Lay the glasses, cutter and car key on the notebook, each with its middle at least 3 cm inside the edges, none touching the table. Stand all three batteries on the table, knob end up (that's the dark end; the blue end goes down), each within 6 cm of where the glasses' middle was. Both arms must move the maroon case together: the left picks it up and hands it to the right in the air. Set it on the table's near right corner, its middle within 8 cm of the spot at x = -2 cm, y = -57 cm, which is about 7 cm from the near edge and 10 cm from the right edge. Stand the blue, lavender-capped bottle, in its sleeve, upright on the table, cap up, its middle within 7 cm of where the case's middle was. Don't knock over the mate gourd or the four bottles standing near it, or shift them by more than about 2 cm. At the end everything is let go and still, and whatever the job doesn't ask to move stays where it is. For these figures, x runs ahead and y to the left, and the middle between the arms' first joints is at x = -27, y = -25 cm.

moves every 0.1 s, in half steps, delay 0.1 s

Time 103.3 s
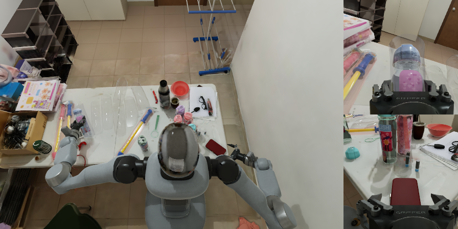C561 R591833362434553554563500577101e623746248 L322817420485541590593475527064e367732286

L531468448536496504490
L533470449536496506490
L533476445533496507490
L529476444533496509490
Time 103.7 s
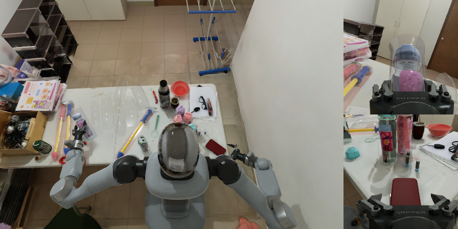C561 R591833362434553554563500577101e623746248 L327811409481516597593472522064e374742272

L527480444532496513490
L525482443532494517490e570584453
L522486441529492519490e582592456
L516484440529490519490
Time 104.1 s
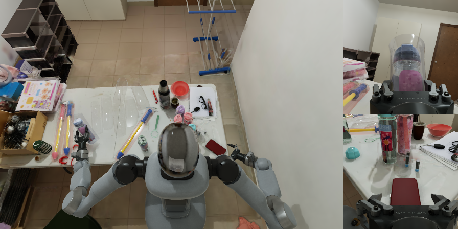C561 R591833362434553554563500577101e623746248 L334807396479490597596479519064e386756262

L515484444527490523490
L515492448523490522490e618610499
L502496464516492513490e594584507
L493494468515490510490
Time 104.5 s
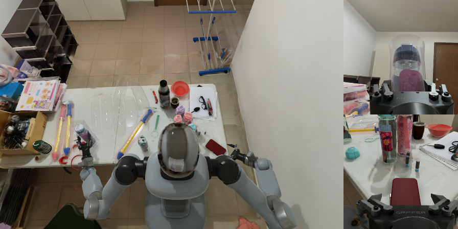C561 R591833362434553554563500577101e623746248 L339805386478472593597490520064e403773258

L501492472514492514490
L505504470512492512490e583568548
L496500477509494508490e558548542
L492502487506494503490
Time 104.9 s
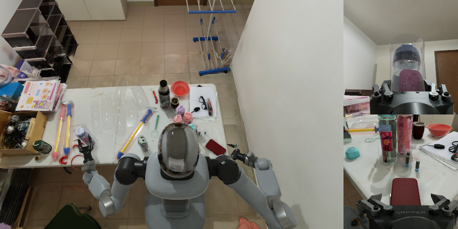C561 R591833362434553554563500577101e623746248 L341805381477461589597497524064e419786265

L495508491504496503490
L501512494e523522534
L497512495502498502490e523522536
L493508493
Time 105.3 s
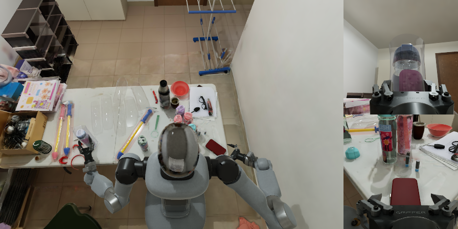C561 R591833362434553554563500577101e623746248 L341807379476458588597499525064e425791271

L495506495504498503490
L499508496e515516533
L496506497e519516533
L493500495
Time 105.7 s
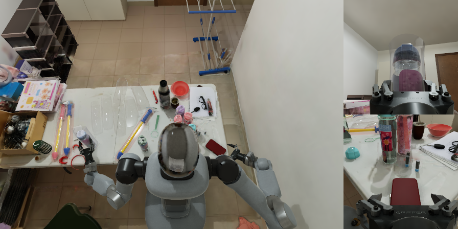C561 R591833362434553554563500577101e623746248 L341808378477457587597500526064e427793276

L494498497
hold
hold
L500502500
L500506500
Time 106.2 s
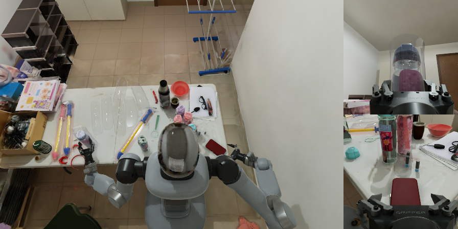C561 R591833362434553554563500577101e623746248 L340809377476456587596500526064e428794278

L498506500
L496506501e506508525
L496506501e507510530
L494506497
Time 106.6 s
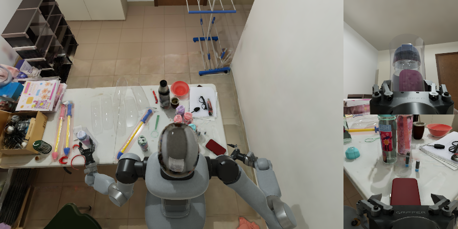C561 R591833362434553554563500577101e623746248 L341810378477457587597500526064e428795280

L498510498
L498510500
L498512500
L500500500
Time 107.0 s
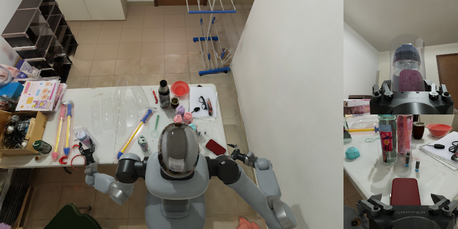C561 R591833362434553554563500577101e623746248 L340811378476455586596500526064e429796283

L500500500500500500490
hold
hold
L498502500500500500527
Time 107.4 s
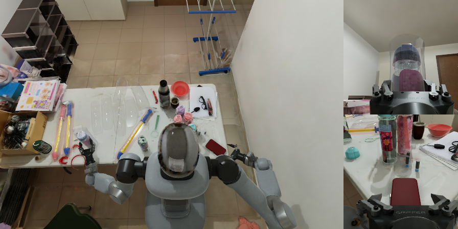C561 R591833362434553554563500577101e623746248 L340811378477455586596500526064e428796283

L498502500500500500527
L500502500500500500523
L500498500500500500507
hold
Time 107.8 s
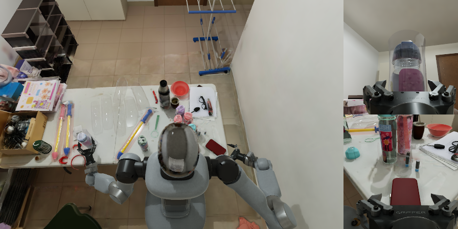C561 R591833362434553554563500577101e623746248 L340812378477455586597500526089e428796283

hold
hold
L502486488500500500512
L506476475500500500512
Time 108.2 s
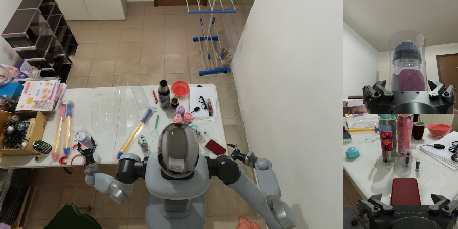C561 R591833362434553554563500577101e623746248 L340811377477455586597500526091e429796282

L510464461500500500509
L514454454
L514446450
L515444448e539494460
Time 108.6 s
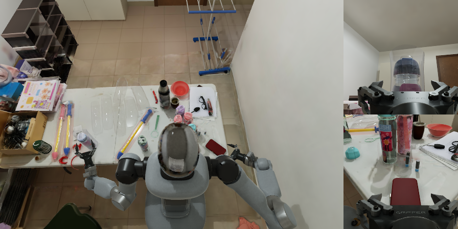C561 R591833362434553554563500577101e623746248 L343805369476456587597499526101e434795274

L514448454e536494467
L513454458
L508470477
L501488492
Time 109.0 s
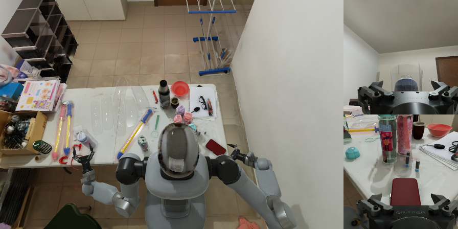C561 R591833362434553554563500577101e623746248 L345796360476456587597500526101e441793267

hold
hold
hold
hold
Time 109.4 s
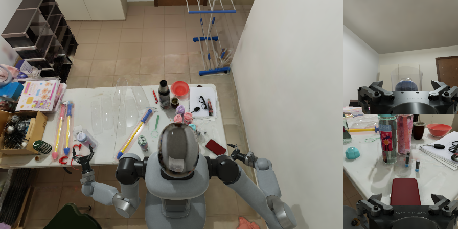C561 R591833362434553554563500577101e623746248 L345795360477456587597500526101e441793266

hold
hold
hold
hold
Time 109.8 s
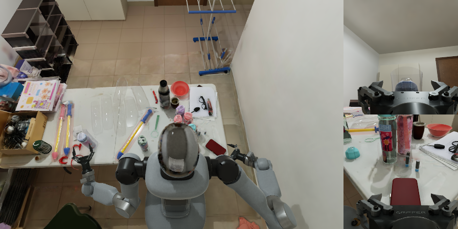C561 R591833362434553554563500577101e623746248 L345795360476456586597500526101e441793266

hold
hold
hold
hold
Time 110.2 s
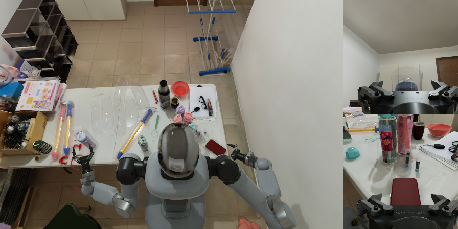C561 R591833362434553554563500577101e623746248 L345795360476456586597500526101e441793266

hold
hold
hold
hold
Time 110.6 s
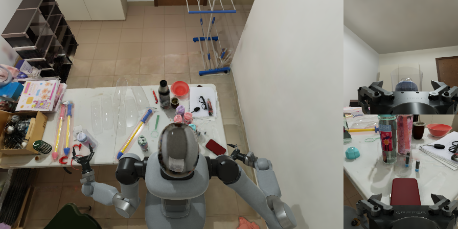C561 R591833362434553554563500577101e623746248 L345795360476456586597500526101e441793266

done
